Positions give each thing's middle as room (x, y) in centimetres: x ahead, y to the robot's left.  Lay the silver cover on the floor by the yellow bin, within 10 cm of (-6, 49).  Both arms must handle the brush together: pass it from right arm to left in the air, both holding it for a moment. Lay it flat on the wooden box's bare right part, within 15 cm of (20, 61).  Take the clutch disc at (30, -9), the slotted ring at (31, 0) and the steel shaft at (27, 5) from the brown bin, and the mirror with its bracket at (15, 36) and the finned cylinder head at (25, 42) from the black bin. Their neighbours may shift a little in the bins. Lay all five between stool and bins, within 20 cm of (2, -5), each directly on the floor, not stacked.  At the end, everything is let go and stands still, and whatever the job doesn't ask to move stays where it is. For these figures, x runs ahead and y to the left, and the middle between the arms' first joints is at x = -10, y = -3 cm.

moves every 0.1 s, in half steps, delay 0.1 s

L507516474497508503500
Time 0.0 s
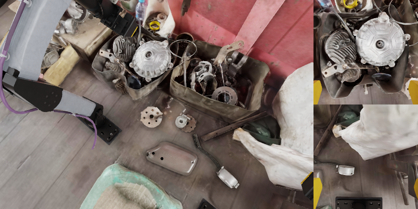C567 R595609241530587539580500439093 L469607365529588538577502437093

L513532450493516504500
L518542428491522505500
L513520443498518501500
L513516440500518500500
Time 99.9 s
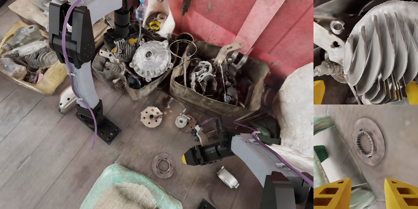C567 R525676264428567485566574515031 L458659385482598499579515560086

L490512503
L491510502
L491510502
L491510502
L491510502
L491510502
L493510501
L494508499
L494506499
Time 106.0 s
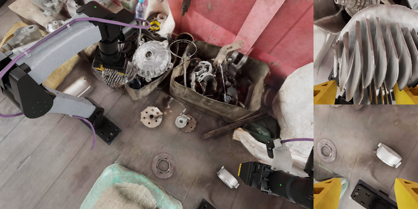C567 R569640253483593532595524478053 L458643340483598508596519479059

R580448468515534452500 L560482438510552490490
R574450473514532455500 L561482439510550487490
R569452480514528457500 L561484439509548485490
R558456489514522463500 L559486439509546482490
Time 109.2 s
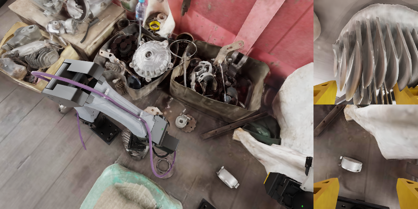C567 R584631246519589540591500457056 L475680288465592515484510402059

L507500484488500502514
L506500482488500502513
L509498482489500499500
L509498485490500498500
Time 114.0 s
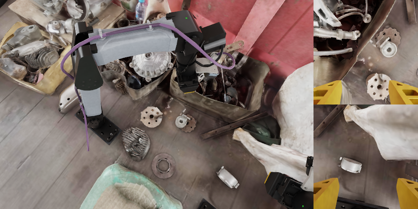C567 R584631246520589541590499457057 L527640328517598497508496400048

L581452558505504475500
L558460543502504480500
L552468538502506483500
L548472533501506486500
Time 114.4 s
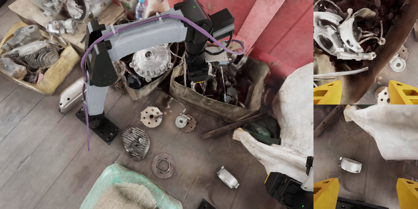C567 R584631246520589541590499457057 L536638338524597501509499400048

L555472535503506485500
L547474532501504486500
L535484518500506490500
L526490507500506490500
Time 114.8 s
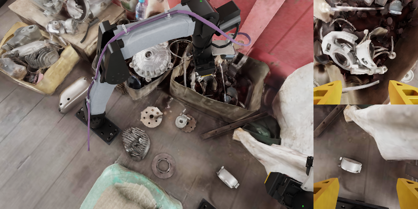C567 R584631246520589541590499457057 L543638344527596503509500400048

L522494498498506491500
L520496496498504491500
L520494496498504491500
L522500495498504491500
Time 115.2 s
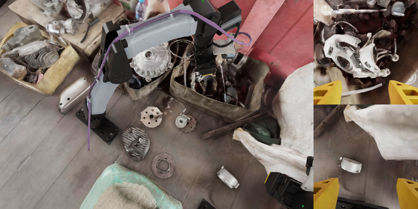C567 R584631246520589541590499457057 L544639345527596503508501400048

L525502495497504490500
L526504497498504488500
L529500497500504487500
L529496497500504487500
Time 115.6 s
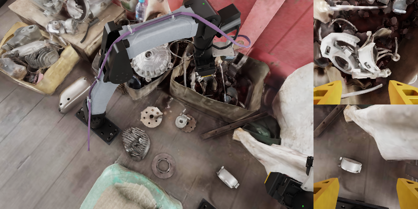C567 R584631246520589541590499457057 L543642344525597502508500400048

L529488497499504486500
L529486497499504486500
L527486496499504486500
L526486497500504487500
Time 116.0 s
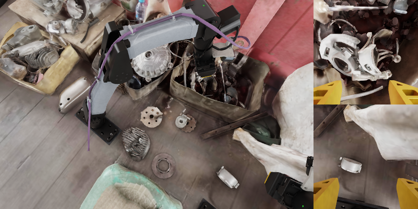C567 R584631246520589541590499457057 L544642345525597502508500400048

L525488495500504487500
L525486495500504487500
L525486495500504487500
L525482495500504487500
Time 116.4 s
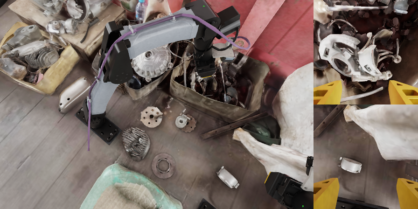C567 R584631246520589541590499457057 L544643345525597502508500400048

L525484495500504487500
L525484495500504487500
L525482495500504487500
L525482495500504487500
L525482495500504487500
L532504497500506487500
L540524498500510487500
L536526496498510488500
L536532496498508491500
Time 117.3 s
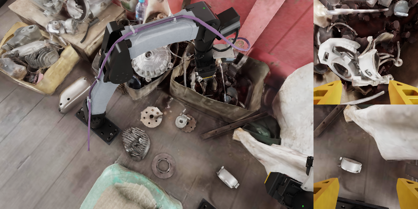C567 R584631246520589541590499457057 L545645345527596502507500400048

L536526496500506490500
L536524496501506489500
L532516495500506490500
L532512495500504490500
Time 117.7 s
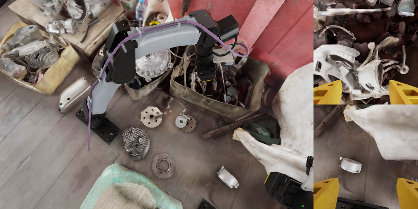C567 R584631246520589541590499457057 L547652346526597501506499400048

L530508496500504490500
L528510493500504490500
L523506494500504490500
L525508493498504491500
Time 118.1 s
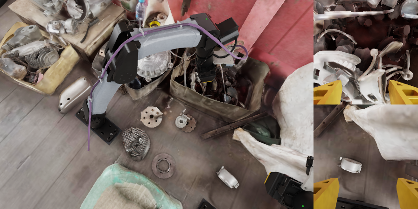C567 R584631246520589541590499457057 L549654346527596501506500400048

L525508493498504491500
L524512491499504493500
L521512491498504494500
L515510490496504495500
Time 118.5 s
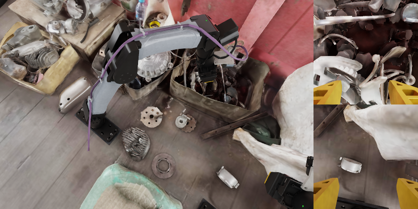C567 R584631246520589541590499457057 L550655347530595502505501400048

L514510489
L511510488
L511510488
L511510488
L510510487
L511510485
L510510487
L510510487
L510510487
L510510487
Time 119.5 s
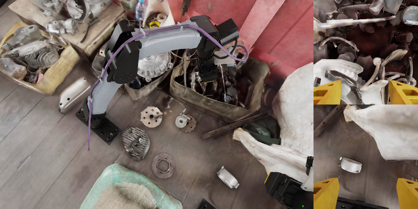C567 R584631246520589541590499457057 L551655347530595502505501400048

L510510487
L510510487
L508510488
L507510489
L502508490
L498508491
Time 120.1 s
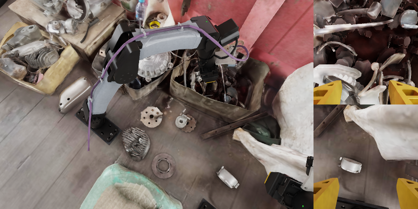C567 R584631246520589541590499457057 L552655346532595501505500400048

L498508491
L498508491
L498508491
L498508491
L499506493
L499508493
L499508493
L499506493
L499506493
L499506493500500503460
L499506493500500503460
L497510487495502504472
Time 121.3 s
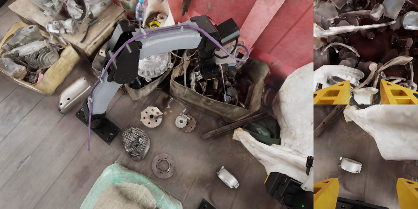C567 R584631246520589541590499457057 L553654346534594502504500400026

L492514494497500505476
L492514494497500505476
L492514494498500507476
L492514494497500505490
L492514494497500505490
L492514494497500505490
L492512494497500505490
L492514494497500505490
L492514494497500505490
L492512494497500505490
L492512494497500505490
L492514494497500505490
L492512494497500505490
L492512494497500505490
L492514494498500507490
L492512494497500505490
L491496492497500505490
L490478490497500505490
L484452487497500505490
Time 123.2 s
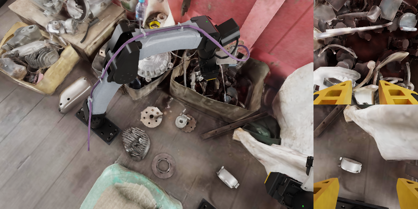C567 R584631246520589541590499457057 L553654346533594501504500400025

L480424482
L473394470
L469368466
L467382447504502492490
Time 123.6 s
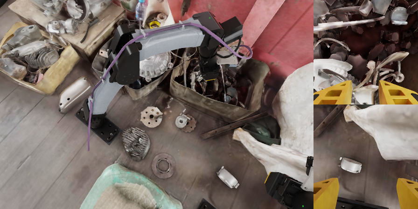C567 R584631246520589541590499457057 L551650343528596498502498400025

L463400430504506492490
L458412418504506489490
L461412415503508485490
L467414419505506481490
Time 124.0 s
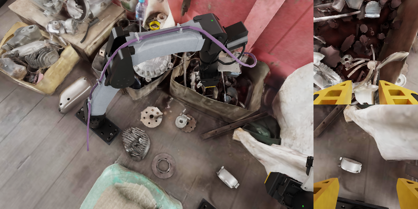C567 R584631246520589541590499457057 L548645332527596499497500400025

L468422397498512481490
L474430402496512483490
L481432423499508480490
L486432439501504476490
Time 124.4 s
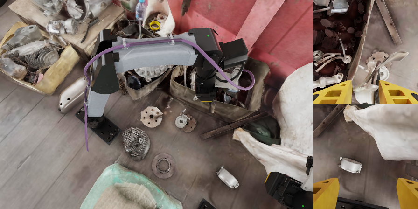C567 R584631246520589541590499457057 L543644314525597492486496401025

L489428436503504472490
L498424447504502471490
L504426442503504469490
L506432444502502467490
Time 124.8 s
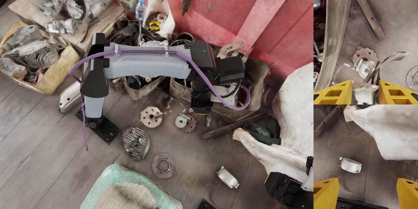C567 R584631246520589541590499457057 L540645304525596490480495402025

L501440435503504469490
L503436451503502469490
L509436451502502467490
L512442451502502467490
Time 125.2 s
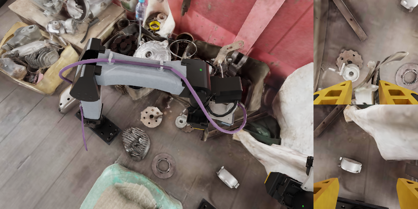C567 R584631246520589541590499457057 L537647292525596487472494404025

L510450440502504467490
L512446451502504467490
L516448453501504466490
L520448455499502464490
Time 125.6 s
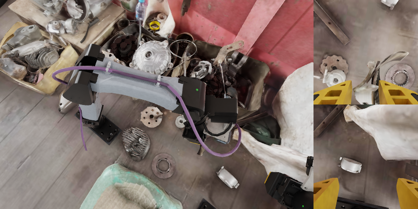C567 R584631246520589541590499457057 L534652280525596484464494407025

L520454442498504466490
L523448453498502466490
L526450453498502466490
L529454450498502466490
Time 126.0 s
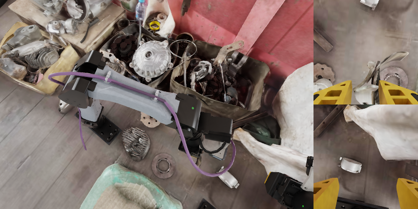C567 R584631246520589541590499457057 L533656270526595481457494410025

L527462439496506467490
L529458450496504470490
L530468452496502470490
L532480451494502471490
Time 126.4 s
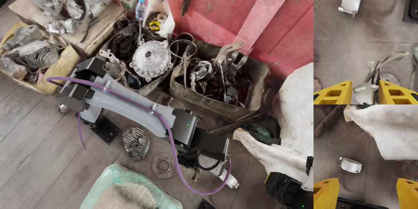C567 R584631246520589541590499457057 L531658261528593478450495414025

L529494437496504473490
L531506446495504475490
L538508461495498475490
L541504477495494475490
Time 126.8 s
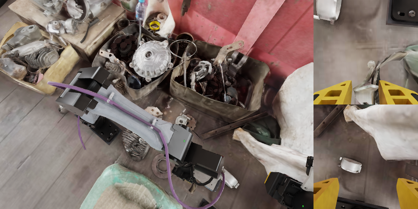C567 R584631246520589541590499457057 L529666251528592474443495418025

L543488486495492475490
L544480490495492475490
L545476494495492475490
L543478499497490477490
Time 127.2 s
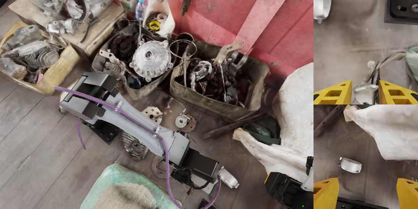C567 R584631246520589541590499457057 L530671249529592473442495419025

L540478501498490478490
L540470501498490478490
L540468501498490478490
L540470501496490480490
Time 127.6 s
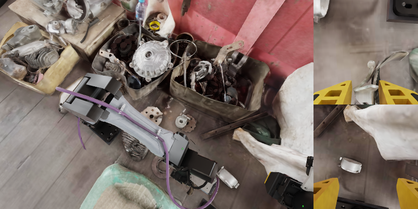C567 R584631246520589541590499457057 L530674249530592473442495419025

L537474501498490481490
L537474501498490481490
L537470501498490481490
L537464501496490480490
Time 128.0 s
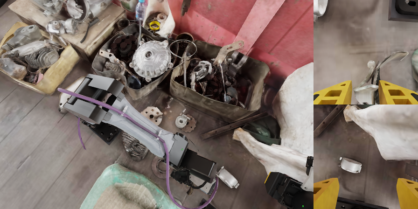C567 R584631246520589541590499457057 L530676249530592473442495419025

L537460501496490480490
L537458501498492481490
L538456500498492481490
L540456501498492481490
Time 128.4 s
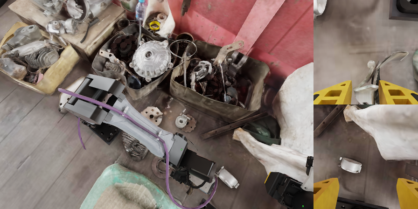C567 R584631246520589541590499457057 L530677249530592473442495419025

L540456501498490481490
L540456501499490480490
L540454501499490480490
L540454501498492481490
L540454501498492481490
L538454500498492481490
L540454501499490480490
L540454501499490480490
L500500500500500500490
hold
L503496500
L512478498498498494490
L519464498497498490490
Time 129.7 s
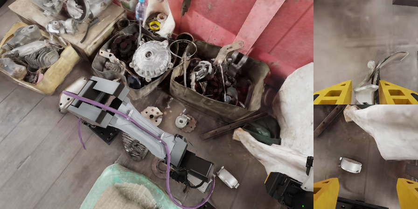C567 R584631246520589541590499457057 L527682250526593475442494419025

L520464496497498490490
L520464496497498490490
L530468496497496484490
L550478495495492475490
L559482496495490468490
L557478497494490471490
L553466498496490473490
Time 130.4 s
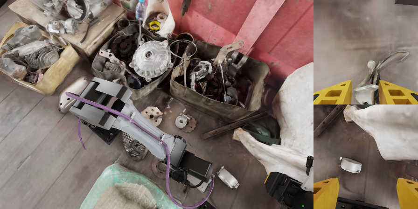C567 R584631246520589541590499457057 L528685250528592474442494419025

L553454495497490474490
L547456500498490478490
L542458501499490480490
L541460503499490480490
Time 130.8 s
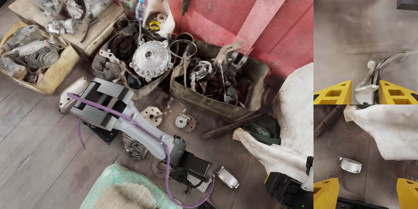C567 R584631246520589541590499457057 L530685249530591473442495419025

L542458501499490480490
L542458501498490481490
L540460501498490481490
L540460501498490481490
L540458501498490481490
L540458501498490481490
L540458501498490481490
L540458501498490481490
L540460501498490481490
L500500500500500500490
L500500500
hold
L503494500
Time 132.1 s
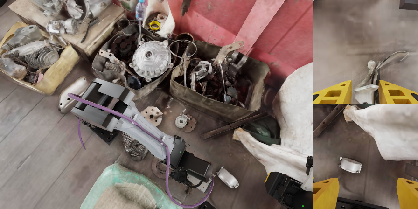C567 R584631246520589541590499457057 L530685249531591473443495418025

L503494500
L507486499
L513480497
L517480496
L525478495
L523478497
L524480498
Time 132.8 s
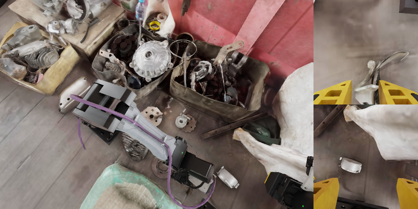C567 R584631246520589541590499457057 L531685248530592473442495418025

L526480500
L524480501
L520480502
L514480504
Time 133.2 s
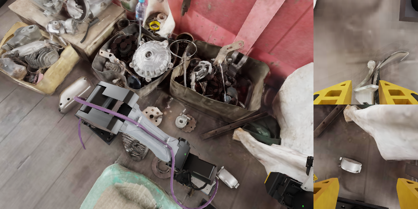C567 R584631246520589541590499457057 L533685247530591473442494419025

L514480504
L514480504
L514480504
L514480504
L514480504
L513482503
L511484501
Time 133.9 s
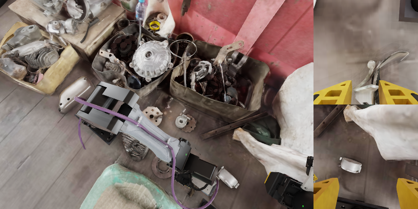C567 R584631246520589541590499457057 L533685247529592473442494419025

L510486502
L508488504
L510488502
L511488501499498493490
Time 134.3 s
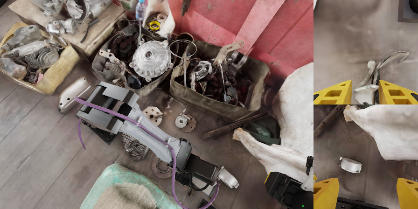C567 R584631246520589541590499457057 L533685247528592473442495419025

L511488501499498493490
L511488501499498493490
L511488501499498493490
L511488501499498493490
L511488501499498496490
L511488501499498496490
L510492500
L510496500498498494490
L510496500
L510496500
L508496501499498496526
L507496502499498496526
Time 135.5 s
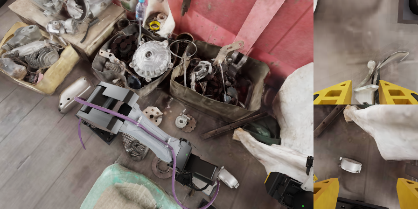C567 R584631246520589541590499457057 L533684247529592473441495419027

L507498502499498496522
L504498502
L503500503
L501500504
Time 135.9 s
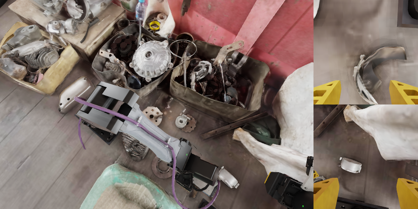C567 R584631246520589541590499457057 L534684247530591472441495419050

L501500504
L499500506
L499500506
L499502506
L499502506
L499500506
L499502506
L499500506
L499500506
L499500506
L499500506
L499502506
L499502506
L498500504
hold
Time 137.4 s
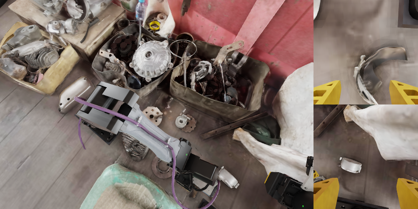C567 R584631246520589541590499457057 L534684247531591473442495419050

hold
L494482508
L486464514
L486422514
L487382513
L487360534506502501500
L489352553511508501500
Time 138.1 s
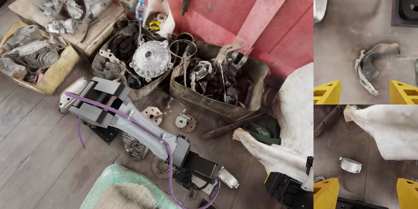C567 R584631246520589541590499457057 L533673248532590472442496419050

L482386579519512505500
L472424595524518511500
L462454599527522514500
L462472570521520513500
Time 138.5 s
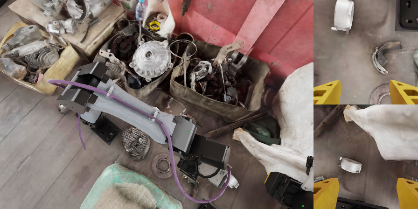C567 R584631246520589541590499457057 L534659260532592477438502421050

L465464568519522510493
L471452568518524509493
L475440583519526508500
L478446565515520506500
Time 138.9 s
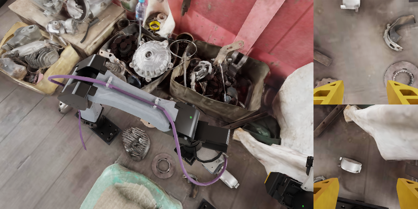C567 R584631246520589541590499457057 L532657269526595483432505427044

L470450564515524509500
L465452568516526513500
L466448582517528514500
L470456564513522513500
